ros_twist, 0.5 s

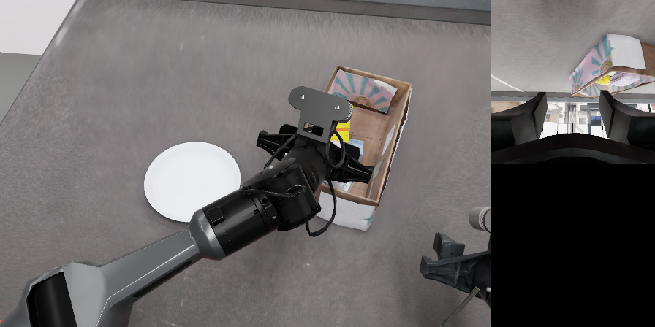R 284 -324 188, 79 -1 -61, 0 100 -1, 64. L 429 -132 204, 79 -28 -54, 32 95 -1, 65. Camera 11 -50 704, 59 6 -81, 10 -99 0

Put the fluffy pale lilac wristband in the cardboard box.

right_twist: {linear: {x: 0.000, y: 0.000, z: 0.000}, angular: {x: 0.00, y: 0.00, z: 0.00}}
right_gripper: {position: 0.064}
left_twist: {linear: {x: -0.035, y: 0.036, z: 0.023}, angular: {x: 0.00, y: 0.00, z: 0.00}}
left_gripper: {position: 0.066}
